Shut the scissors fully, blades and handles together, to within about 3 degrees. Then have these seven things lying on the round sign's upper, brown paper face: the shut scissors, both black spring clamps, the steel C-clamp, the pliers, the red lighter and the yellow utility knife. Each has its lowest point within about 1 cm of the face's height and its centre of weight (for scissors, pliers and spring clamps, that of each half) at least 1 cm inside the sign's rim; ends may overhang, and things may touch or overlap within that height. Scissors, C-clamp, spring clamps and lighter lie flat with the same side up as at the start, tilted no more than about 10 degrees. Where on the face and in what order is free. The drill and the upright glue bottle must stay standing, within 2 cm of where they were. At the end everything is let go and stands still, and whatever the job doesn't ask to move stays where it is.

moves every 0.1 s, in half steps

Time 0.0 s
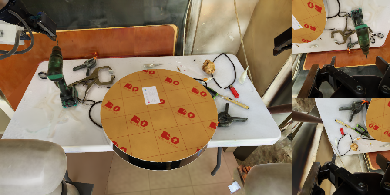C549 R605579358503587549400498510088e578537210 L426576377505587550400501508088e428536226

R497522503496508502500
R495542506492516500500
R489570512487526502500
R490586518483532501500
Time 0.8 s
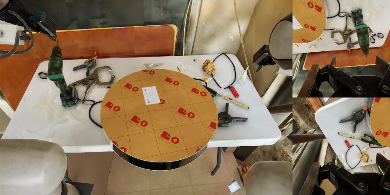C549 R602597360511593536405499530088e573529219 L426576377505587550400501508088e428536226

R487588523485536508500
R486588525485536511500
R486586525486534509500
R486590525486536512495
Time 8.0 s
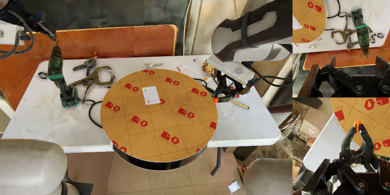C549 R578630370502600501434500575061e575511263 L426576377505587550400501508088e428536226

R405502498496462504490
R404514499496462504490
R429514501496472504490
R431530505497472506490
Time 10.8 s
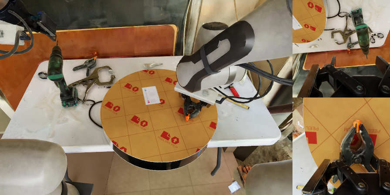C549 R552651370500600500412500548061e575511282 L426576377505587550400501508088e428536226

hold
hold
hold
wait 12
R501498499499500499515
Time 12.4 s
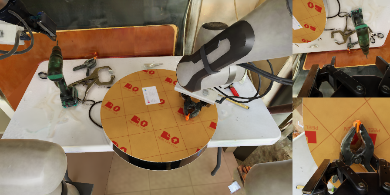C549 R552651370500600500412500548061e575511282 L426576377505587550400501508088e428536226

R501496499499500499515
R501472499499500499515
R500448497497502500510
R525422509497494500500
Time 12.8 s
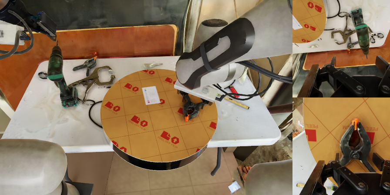C549 R552649371500600500412500548076e575511282 L426576377505587550400501508088e428536226

R548402522500488500500
R570426533500482503500
R580460537500480503500
R580496537497478503500
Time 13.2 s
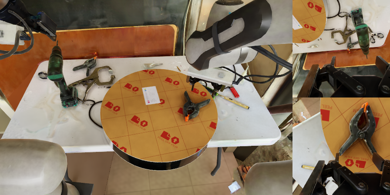C549 R562637378501600502408500538076e576510276 L426576377505587550400501508088e428536226

R558512525494484503500
R555524531494484503500
R557530541496480502500
R568536550496478502500
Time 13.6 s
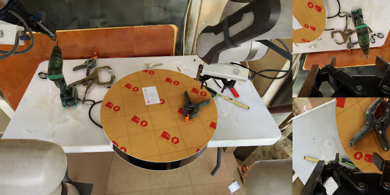C549 R572638382501600501404501529076e578511280 L426576377505587550400501508088e428536226

R555532544496482502500
R558536550497482503491
R561536552497480503491
R569536557499478501491
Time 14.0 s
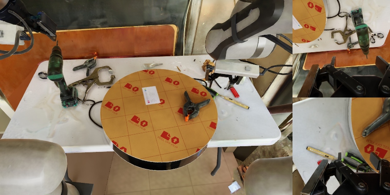C549 R581641388500600500402500519067e581512287 L426576377505587550400501508088e428536226

R556532548499482501500
R558534550499482501494
R561536552499480501495
R571536556499478501495
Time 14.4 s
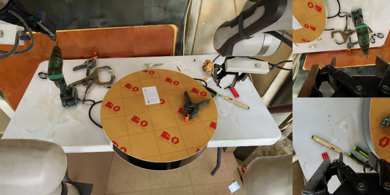C549 R591644394500600500400500509061e585514294 L426576377505587550400501508088e428536226

R558534547499482501500
R561536549499482501495
R563538552499480501494
R571538556500478500495
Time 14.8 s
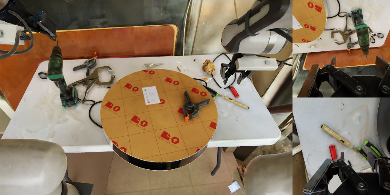C549 R600646400500600500400500499056e589516301 L426576377505587550400501508088e428536226

R558534547500482500500
R556546545497484500495
R550552543497484500494
R547554540499484501495
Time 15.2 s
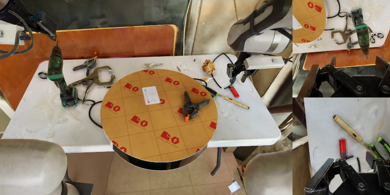C549 R609650406500600500401500490051e593520308 L426576377505587550400501508088e428536226

R544554537499486501500
R537546531500490500500
R522544523500494500489
R512542516500496500489
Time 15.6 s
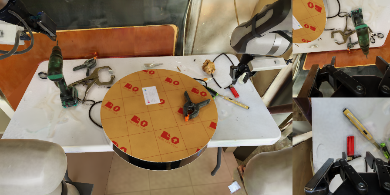C549 R614655409500600500401500485050e596523313 L426576377505587550400501508088e428536226

R505540510500498500490
R505538507
R503536506
R506536505
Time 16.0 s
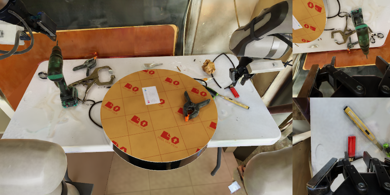C549 R614659410500600500401500484040e597525315 L426576377505587550400501508088e428536226

R506536505
R506532505
R503526506
R503522506
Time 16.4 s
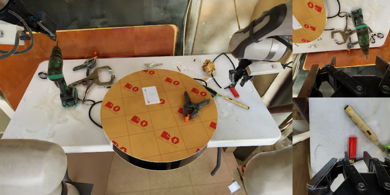C549 R614661410500600500401500484040e597526316 L426576377505587550400501508088e428536226

R503518506
R503516506
R503516503
R503516503
R500512503
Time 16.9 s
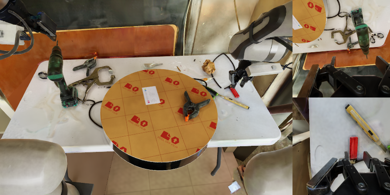C549 R615662410500600500401500484040e597526317 L426576377505587550400501508088e428536226

R500508503
hold
hold
R499496499
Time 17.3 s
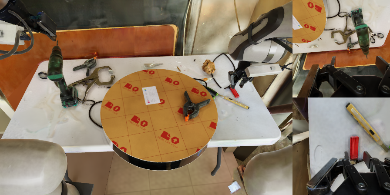C549 R615663411500600500401500484040e598527318 L426576377505587550400501508088e428536226

R499496499
R500496497
R500496497
R500496497
R500496497
R500496497
R500496497
R500496497
R498496496
R500496497
R498496496
R498496496
R498498496
R498498496
R498500496
R498500496
R498500496
R497516497
R497534497
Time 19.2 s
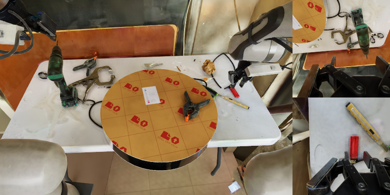C549 R615663411500600500401500484040e597527318 L426576377505587550400501508088e428536226

R496542499
R497548503
R500546508
R502544513
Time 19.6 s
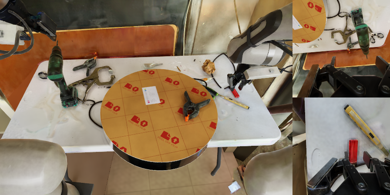C549 R614667409500600499401499484040e598528319 L426576377505587550400501508088e428536226

R502538513
R504532514
R504526514
R504522514
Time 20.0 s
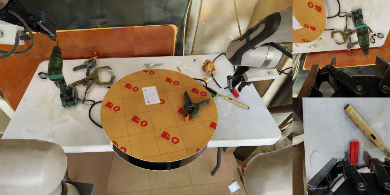C549 R614669409499600499401499484040e598529320 L426576377505587550400501508088e428536226

R502520515
R502520515
R502520513
R502514510
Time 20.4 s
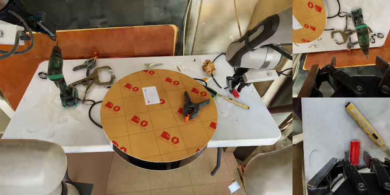C549 R614670410500600500401500483040e598530321 L426576377505587550400501508088e428536226

R502508510
R502500510
R502496507
R500496503
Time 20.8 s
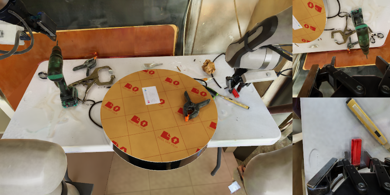C549 R614671411500600500401500484040e599531322 L426576377505587550400501508088e428536226

R500496497497498500460
R498498496497498500460
R500500494497498500462
R500500494497500500479
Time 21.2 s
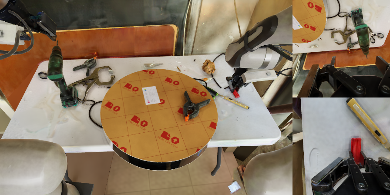C549 R614671412500600500401500484021e599531322 L426576377505587550400501508088e428536226

R500500494499500501479
R498500496499500501479
R498500496
hold
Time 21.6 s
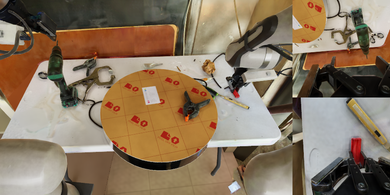C549 R614671411500600500401500484021e599531322 L426576377505587550400501508088e428536226

hold
hold
R500474497
R500448497
R480406495500508500490
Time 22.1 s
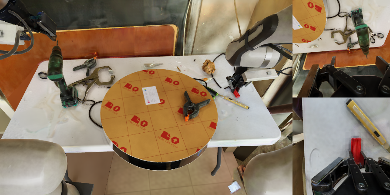C549 R615670411500600498401500484021e598530321 L426576377505587550400501508088e428536226

R462368495503514500490
R433372491503526500490
R410390486504534501490
R400420480504536504490
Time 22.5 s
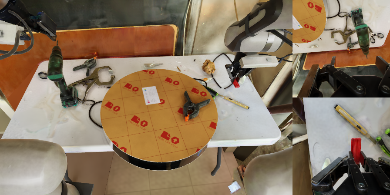C549 R608653412502600498400502495021e593524314 L426576377505587550400501508088e428536226

R397450474504538504490
R398466473502540504490
R408474473502538504490
R407476475503540506490
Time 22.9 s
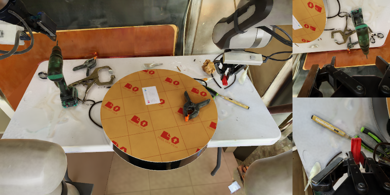C549 R593649410502600498401502514021e588521311 L426576377505587550400501508088e428536226

R404476475504542504490
R412476475504540504490
R408474473504540504490
R405474474504540504490
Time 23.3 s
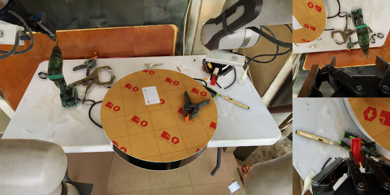C549 R580648409502600499406502533021e584520309 L426576377505587550400501508088e428536226

R412474475503538503490
R410474475503538503490
R407474475503540503490
R417476476503538503490
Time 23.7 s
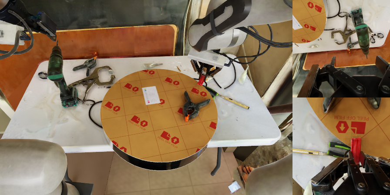C549 R567646407502600499414502551021e581519308 L426576377505587550400501508088e428536226

R414476476503538503490
R411474476503540503490
R418476477503538503490
R414474479503538503490
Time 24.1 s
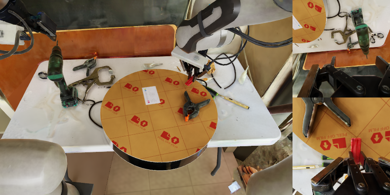C549 R554645405501600499425502566021e578519307 L426576377505587550400501508088e428536226

R410472480503540503490
R417474484503536503490
R413474486503538503490
R410476489503540503490
